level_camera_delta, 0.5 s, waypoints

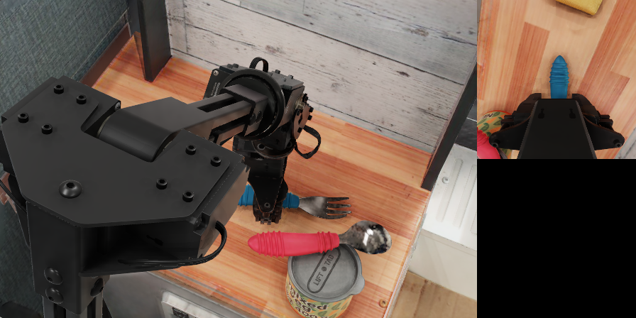R 32 581 330, 0 100 1, 12 -1 99, 37. Camera 609, 0 84 54, 100 0 0

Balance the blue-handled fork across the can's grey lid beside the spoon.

R498508501500500500483
